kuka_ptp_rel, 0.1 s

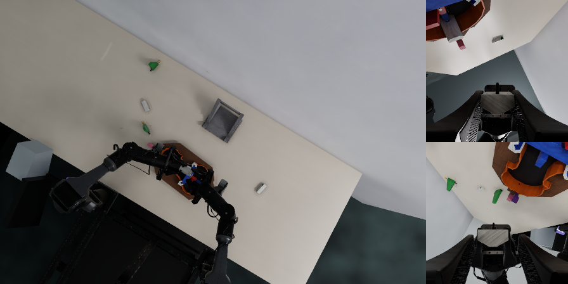R joints 17 93 -58 75 50 44, 313 -28 208, 20 85 -49, -91 -3 -42, 50. L joints -16 99 -55 -87 55 -32, 321 27 198, 19 -89 -41, 91 0 42, 35. Camera 399 -84 1314, 7 5 -100, 50 -86 -1

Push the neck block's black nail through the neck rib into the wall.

R: PTP_REL {A1 0.40, A2 0.34, A3 -0.12, A4 0.34, A5 -0.40, A6 -0.21}
R: GRIP(50.8)
L: GRIP(0.0)
